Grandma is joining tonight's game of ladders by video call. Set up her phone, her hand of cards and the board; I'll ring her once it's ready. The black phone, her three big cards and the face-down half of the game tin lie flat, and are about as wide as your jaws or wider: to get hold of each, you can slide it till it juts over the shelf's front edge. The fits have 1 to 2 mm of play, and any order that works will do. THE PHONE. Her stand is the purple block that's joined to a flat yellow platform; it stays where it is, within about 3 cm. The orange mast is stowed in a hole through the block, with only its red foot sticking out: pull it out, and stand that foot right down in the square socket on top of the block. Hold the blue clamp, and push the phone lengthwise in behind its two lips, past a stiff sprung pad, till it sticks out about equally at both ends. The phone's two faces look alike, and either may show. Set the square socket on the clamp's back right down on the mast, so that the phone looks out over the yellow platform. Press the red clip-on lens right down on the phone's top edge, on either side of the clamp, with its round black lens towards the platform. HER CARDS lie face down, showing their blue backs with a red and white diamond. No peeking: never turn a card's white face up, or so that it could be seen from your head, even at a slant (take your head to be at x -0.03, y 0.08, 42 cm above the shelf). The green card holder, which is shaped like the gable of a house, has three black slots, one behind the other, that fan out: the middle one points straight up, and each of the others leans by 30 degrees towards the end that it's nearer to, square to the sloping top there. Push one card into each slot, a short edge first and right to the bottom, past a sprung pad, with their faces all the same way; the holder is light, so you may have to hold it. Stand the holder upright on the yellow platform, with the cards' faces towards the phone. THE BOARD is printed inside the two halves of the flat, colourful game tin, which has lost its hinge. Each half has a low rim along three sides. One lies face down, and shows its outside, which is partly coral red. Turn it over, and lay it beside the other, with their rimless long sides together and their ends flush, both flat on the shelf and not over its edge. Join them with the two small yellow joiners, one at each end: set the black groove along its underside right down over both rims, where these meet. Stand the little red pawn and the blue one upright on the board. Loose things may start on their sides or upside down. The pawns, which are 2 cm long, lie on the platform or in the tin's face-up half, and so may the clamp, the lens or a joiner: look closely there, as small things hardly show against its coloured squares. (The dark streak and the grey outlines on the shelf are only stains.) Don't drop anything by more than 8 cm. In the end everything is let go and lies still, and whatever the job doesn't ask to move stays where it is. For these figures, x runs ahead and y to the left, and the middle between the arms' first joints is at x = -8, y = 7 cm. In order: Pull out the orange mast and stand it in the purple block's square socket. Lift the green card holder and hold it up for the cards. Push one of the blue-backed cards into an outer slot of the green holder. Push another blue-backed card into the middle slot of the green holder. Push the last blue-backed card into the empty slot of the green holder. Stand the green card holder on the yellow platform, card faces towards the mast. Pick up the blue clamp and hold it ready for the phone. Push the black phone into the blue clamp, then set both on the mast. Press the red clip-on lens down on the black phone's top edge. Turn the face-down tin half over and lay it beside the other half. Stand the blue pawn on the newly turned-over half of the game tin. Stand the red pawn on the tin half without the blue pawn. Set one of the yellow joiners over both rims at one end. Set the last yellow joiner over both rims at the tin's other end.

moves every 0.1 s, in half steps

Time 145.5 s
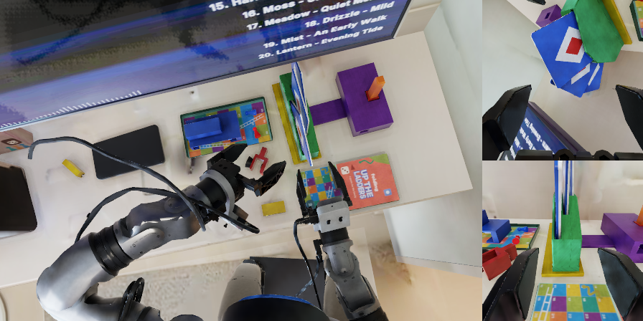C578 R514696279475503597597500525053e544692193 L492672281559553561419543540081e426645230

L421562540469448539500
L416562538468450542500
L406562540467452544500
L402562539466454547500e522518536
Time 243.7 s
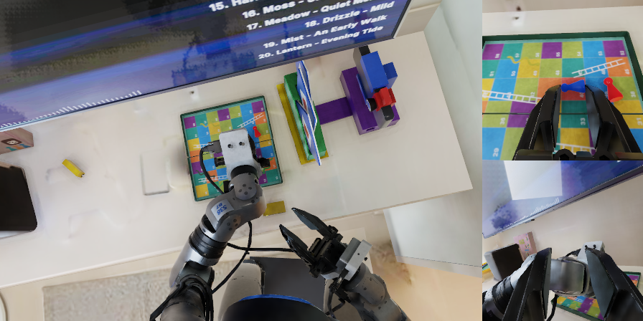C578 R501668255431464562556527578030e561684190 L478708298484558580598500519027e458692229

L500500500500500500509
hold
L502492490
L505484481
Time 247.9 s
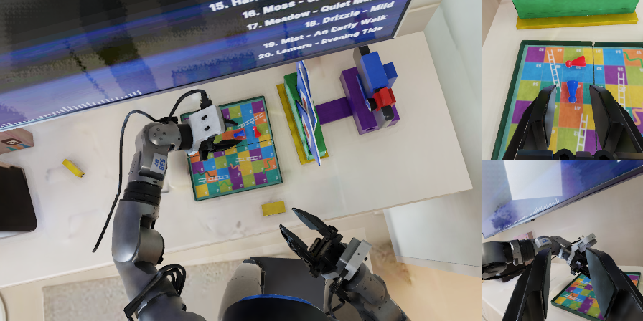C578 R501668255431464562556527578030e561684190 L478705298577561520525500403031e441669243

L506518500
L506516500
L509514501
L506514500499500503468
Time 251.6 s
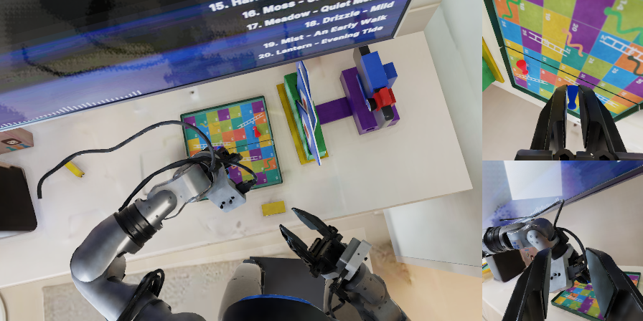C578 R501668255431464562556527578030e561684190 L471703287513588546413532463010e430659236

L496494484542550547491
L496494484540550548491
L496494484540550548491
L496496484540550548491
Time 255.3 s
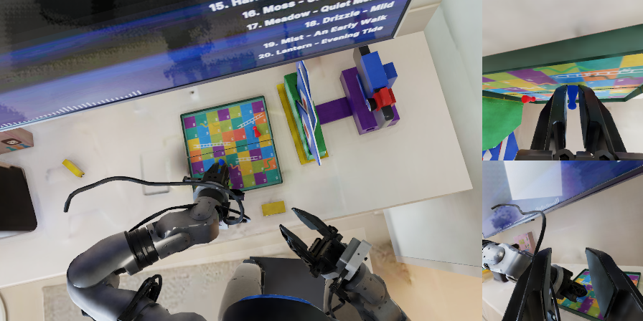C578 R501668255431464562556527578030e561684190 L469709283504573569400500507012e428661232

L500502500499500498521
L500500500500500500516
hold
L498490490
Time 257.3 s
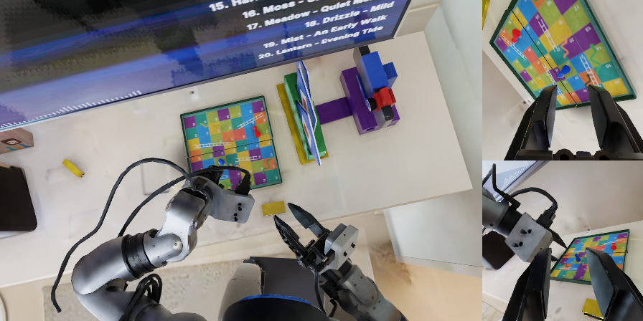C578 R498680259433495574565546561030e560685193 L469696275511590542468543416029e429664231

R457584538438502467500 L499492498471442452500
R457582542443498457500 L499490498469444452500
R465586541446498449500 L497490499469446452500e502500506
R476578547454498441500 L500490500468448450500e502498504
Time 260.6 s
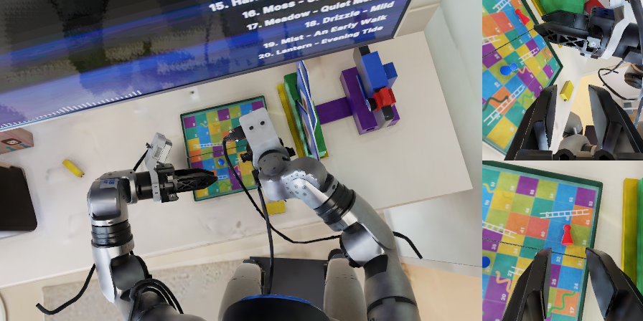C578 R488703295475578558592500539030e533672246 L470690274593532517536415462029e433675229

R497518512
R497520512
R497518512
R498516510
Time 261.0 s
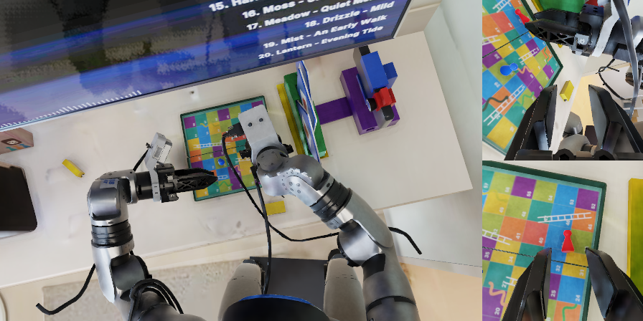C578 R487706297475578558592500539030e532671247 L470690274593532517536415462029e433675229

R498514510
R499514509
R500510506501502497469
R502508504501502497469
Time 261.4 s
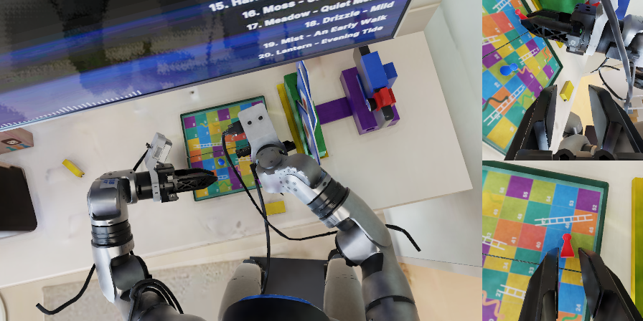C578 R487708298476578558592500538014e531671247 L470690274593532517536415462029e433675229

R501504502502502499483
R501504502501500497490
R503504501499500498490
R502504499499500498490
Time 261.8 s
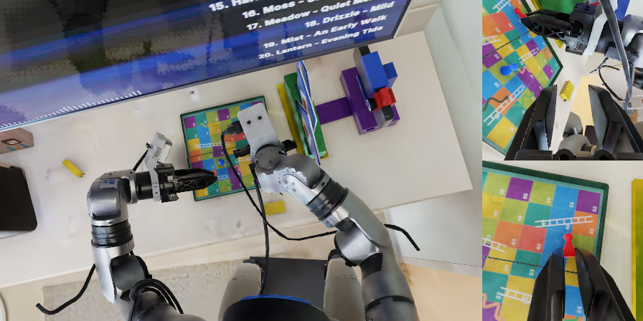C578 R487708299476578558592500538010e531671247 L470690274593532517536415462029e433675229

hold
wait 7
R499472498502500499490
R498444496504500500490
R494440476529498507490
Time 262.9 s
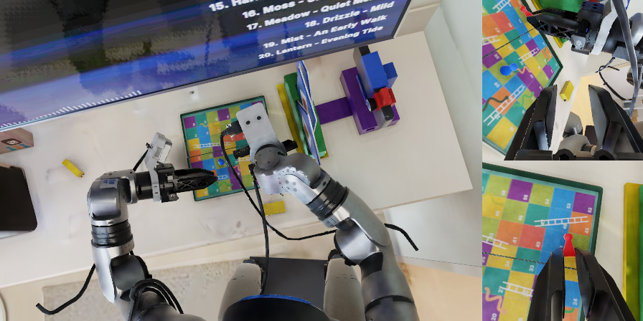C578 R487704297478577560592497538010e532672246 L470690274593532517536415462029e433675229

R491450458553496512490
R489460444568484517490
R489454444575472518490 Le490490496
R485456439566454522490 L526506506503500497500e505508502
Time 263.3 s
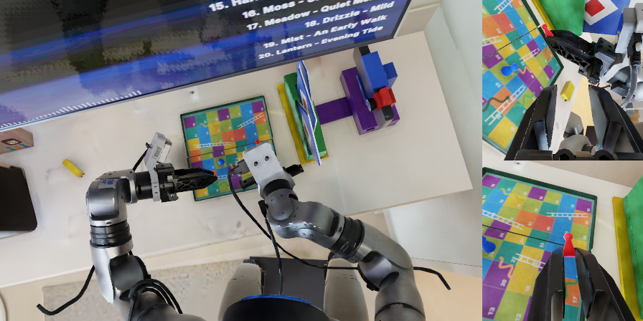C578 R488701288466551579589490545010e543682236 L470690274593532518537415462029e433675229

R476456434555440527490 L555512512506500493500
R478462433539432531490 L550512509504500494500
R477466431529428533490 L518504506
R483470455519452525490
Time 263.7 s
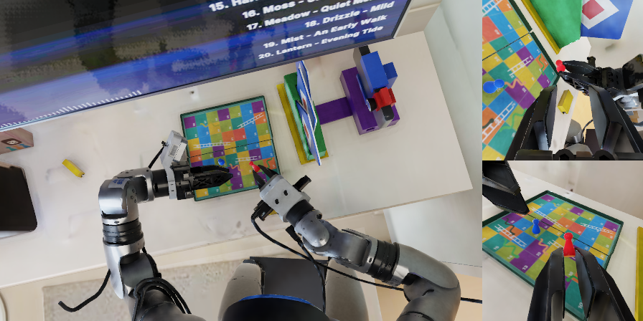C578 R487698278432528568568489572010e558681229 L476691276594529518534415460029e436679230

R486474478511476515490
R494486496505494507490
R500494500
R503494501
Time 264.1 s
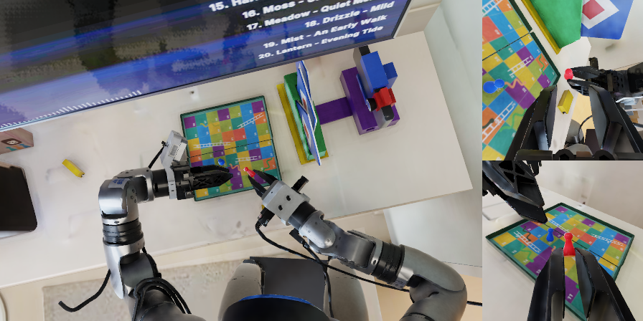C578 R485696276427523564564490576010e560681228 L476691276594529518534415460029e436679230

R503496501
hold
R503496501
hold
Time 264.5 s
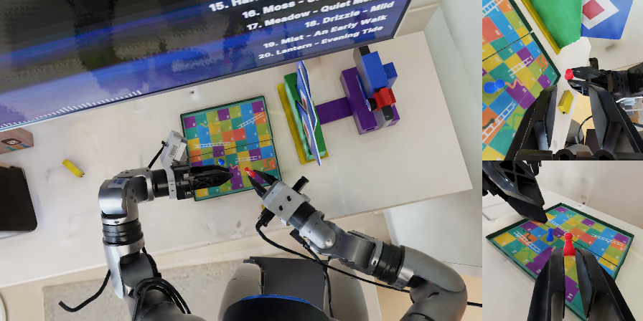C578 R485696276427523564564490576010e560681228 L476691276594529518534415460029e436679230

hold
hold
hold
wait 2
L512504503
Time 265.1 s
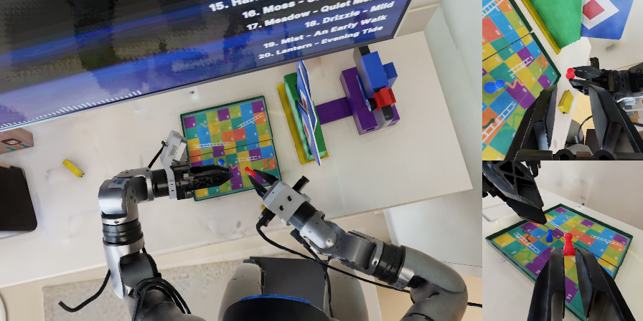C578 R485696276427522564564490576010e560681228 L476691276594530519535415460029e437679230

L521506509
L521506509
L518506507
L518508506
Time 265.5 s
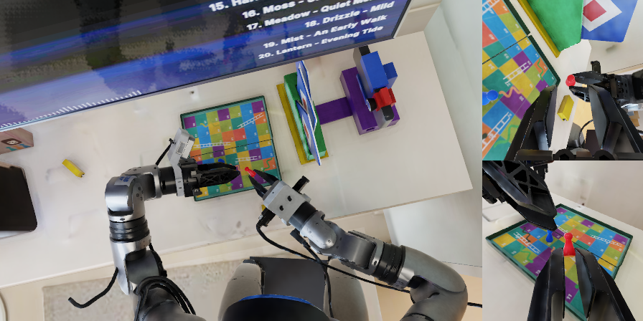C578 R485696276427522564564490576010e560681228 L480692277594529518534415460029e439680231

L519508505
L515506505e502502499
L514504503e497500499
L516500502
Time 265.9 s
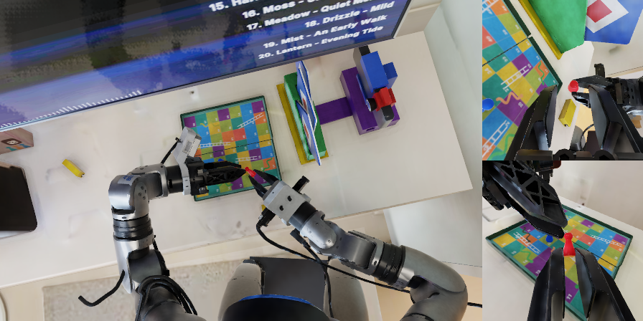C578 R485696276427522564564490576010e560681228 L482693278593530519535416460029e439680232

L518502501
L513504501500502496470
L509500501500502496470
L504498500501500497484
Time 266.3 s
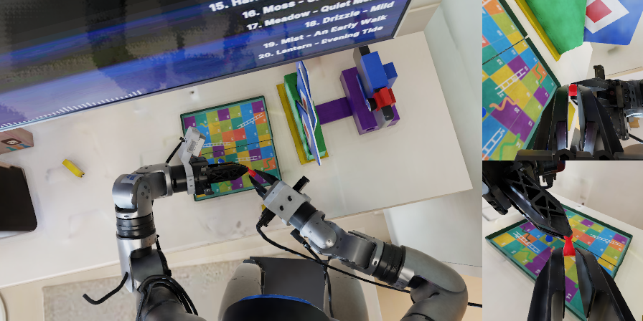C578 R485696276427522564564490576010e560681228 L484694278594529518534415460007e440681232

L502500499500500500493
L502500499500500500493
L502500499500500500493
hold
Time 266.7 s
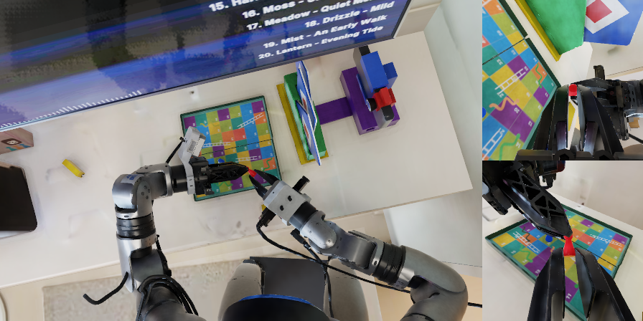C578 R485696276427522565564490576010e560681228 L484694278594529519534415460007e440681232

hold
hold
hold
Le490492498
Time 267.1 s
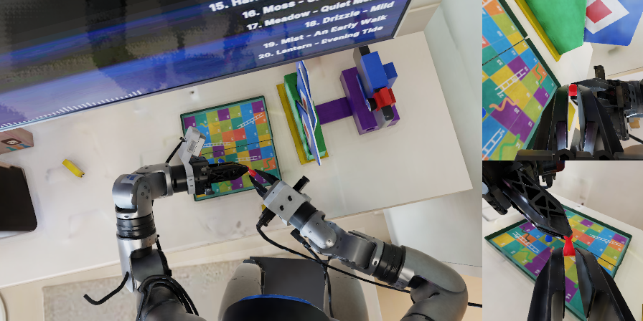C578 R485696276427522565564490576010e560681228 L484694278594529519534415460007e440681232

Le490492498
hold
hold
hold
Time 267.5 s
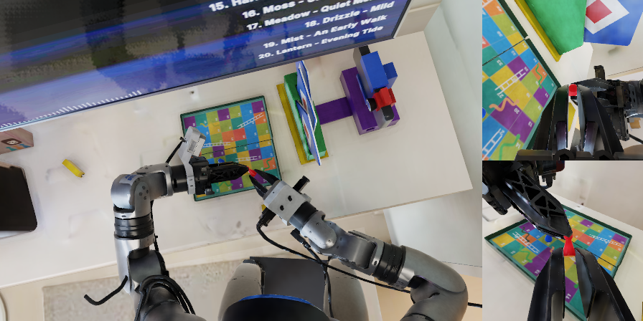C578 R485696276427522565564490576010e560681228 L484694278594529519534415460007e439680232

hold
R500500500500500500521
R500500500501500502521
R500500500500500500516
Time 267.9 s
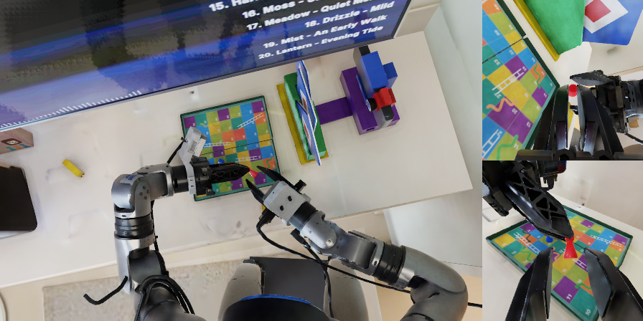C578 R485695276427522564564490576029e560681228 L484694278594529518534415460007e439680232

hold
R510502493
R516496487 Le488490497
R532490473 Le486488497
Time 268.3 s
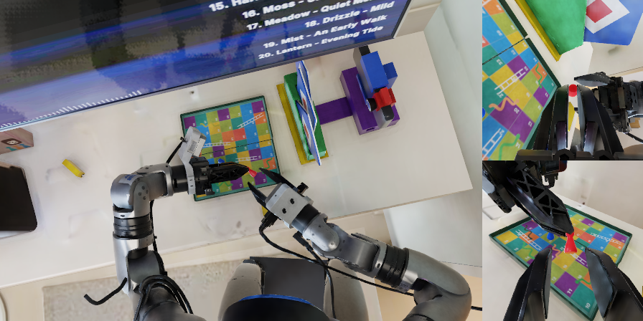C578 R487695274426523564563490577030e562680227 L484694278594529519535415460007e438679232

R544486464
R532488473 L500504515517508515493
R510486487 L491508534536512533493
R499492498 L485516546548516547493
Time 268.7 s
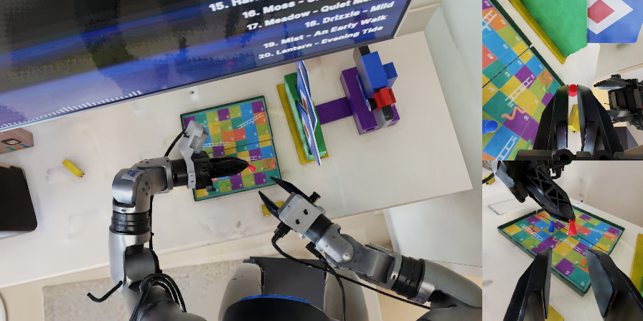C578 R491694271426523564563490577030e566678223 L484694281591536518540425448007e437676234

L485520547551518548493
L485520546551520548493
L483518546551520548493
L479520548551518548493
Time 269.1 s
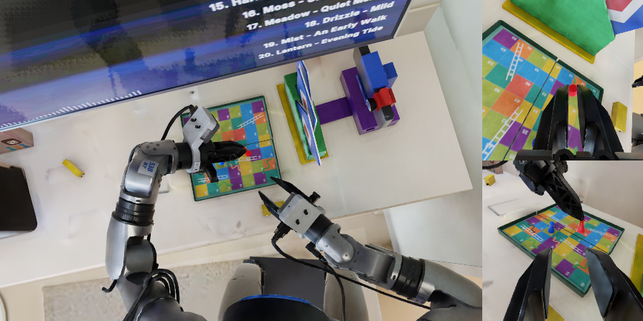C578 R491694271426522564564490577030e566678223 L482697289582554521548456425007e437671238

L480518550551518548493
L479516552553518547493
L479514552553518549493
L482506536536512533493
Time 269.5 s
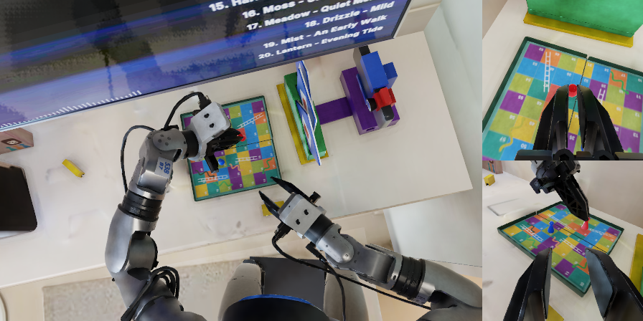C578 R492694271427522564564490576030e566678223 L480700296569567528545491411007e438670240

L488500523520504517493
L492494512509500505493
L491494510505498502493
L492494508
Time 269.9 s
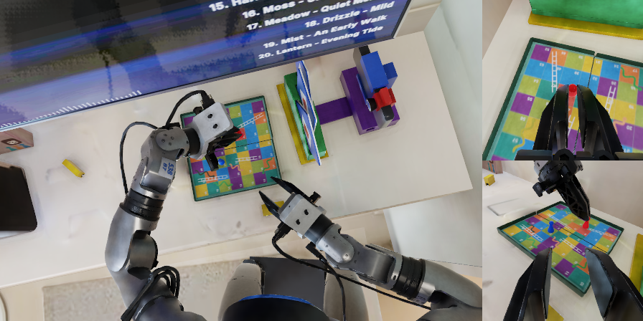C578 R492694271427522564564490576030e567678223 L479701297566569530544497410007e438669240

L493494509
L496494506
L498496505
hold
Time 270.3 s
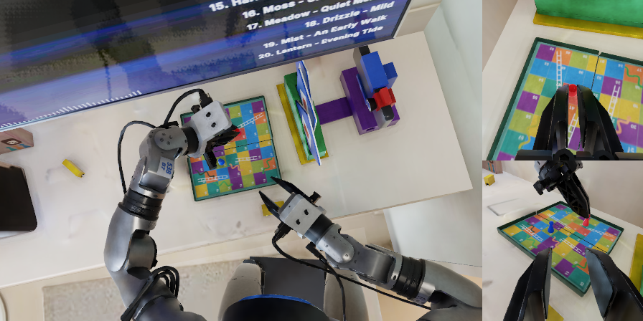C578 R492694271427522564564490576030e567678223 L478700298565569532545498411007e438669240

hold
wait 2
L500506500
L500512500
L500518500
